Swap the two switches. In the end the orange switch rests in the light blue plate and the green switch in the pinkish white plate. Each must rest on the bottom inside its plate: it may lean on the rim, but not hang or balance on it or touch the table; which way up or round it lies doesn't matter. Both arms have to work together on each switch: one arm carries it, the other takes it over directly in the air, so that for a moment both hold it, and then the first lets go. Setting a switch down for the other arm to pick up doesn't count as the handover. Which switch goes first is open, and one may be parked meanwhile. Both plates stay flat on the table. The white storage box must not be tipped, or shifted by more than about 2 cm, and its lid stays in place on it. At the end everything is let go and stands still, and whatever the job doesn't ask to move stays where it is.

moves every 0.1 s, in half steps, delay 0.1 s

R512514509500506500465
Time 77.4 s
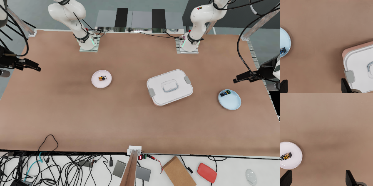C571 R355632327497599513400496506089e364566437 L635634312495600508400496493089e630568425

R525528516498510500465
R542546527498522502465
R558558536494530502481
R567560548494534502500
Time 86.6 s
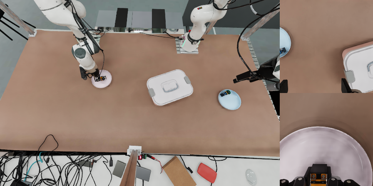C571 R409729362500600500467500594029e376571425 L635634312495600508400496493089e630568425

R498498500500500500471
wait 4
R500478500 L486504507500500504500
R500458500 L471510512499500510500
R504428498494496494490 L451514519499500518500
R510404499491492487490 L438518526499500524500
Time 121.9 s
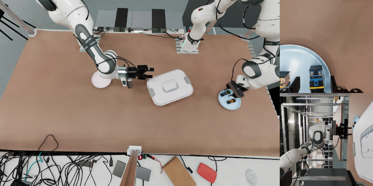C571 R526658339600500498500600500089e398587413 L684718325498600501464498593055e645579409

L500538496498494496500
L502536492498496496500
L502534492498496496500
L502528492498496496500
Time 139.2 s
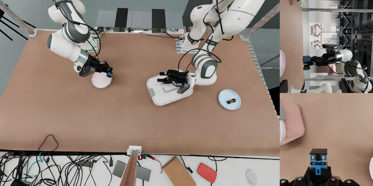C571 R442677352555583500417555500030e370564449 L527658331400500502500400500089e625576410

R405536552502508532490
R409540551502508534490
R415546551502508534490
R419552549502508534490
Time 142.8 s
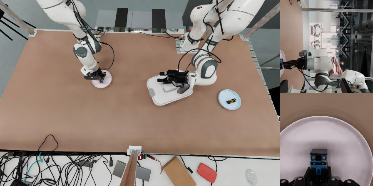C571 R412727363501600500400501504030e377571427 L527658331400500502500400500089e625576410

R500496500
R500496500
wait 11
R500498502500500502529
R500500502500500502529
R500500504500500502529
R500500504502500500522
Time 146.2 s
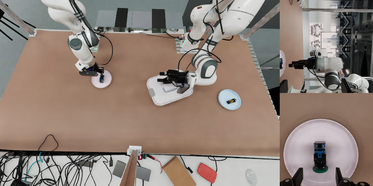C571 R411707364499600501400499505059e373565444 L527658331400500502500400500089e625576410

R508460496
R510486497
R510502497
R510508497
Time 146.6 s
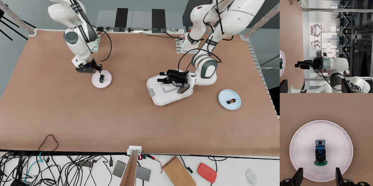C571 R411701364500600500400500504059e371563450 L527658331400500502500400500089e625576410

R508508496
R504508494
R502508494
R500506492
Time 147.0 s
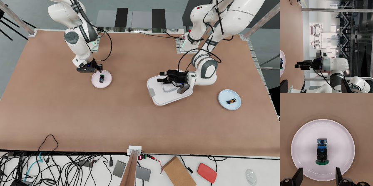C571 R412701365500600500400500503059e371563450 L527658331400500502500400500089e625576410

R500504492
R503502490
R503500490
R502500492
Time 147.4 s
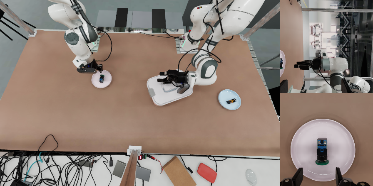C571 R412702364500600501400500503059e371564449 L527658331400500502500400500089e625576410

R500500496
hold
hold
hold
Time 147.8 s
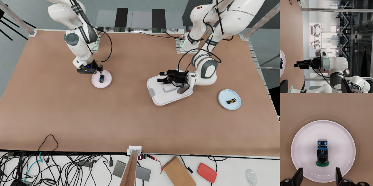C571 R412702364500600501400500503059e371564449 L527658331400500502500400500089e625576410

hold
hold
hold
hold
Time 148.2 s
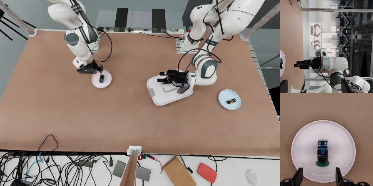C571 R412702363500600501400500503059e371564449 L527658331400500502500400500089e625576410

hold
hold
hold
hold
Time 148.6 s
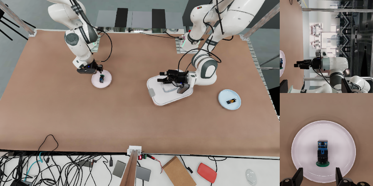C571 R412702363500600501400500503059e371564449 L527658331400500502500400500089e625576410

hold
hold
hold
hold
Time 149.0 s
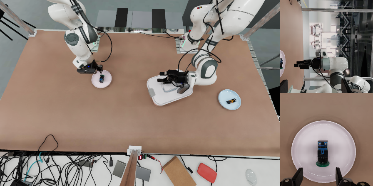C571 R412702363500600501400500503059e371564449 L527658331400500502500400500089e625576410

done
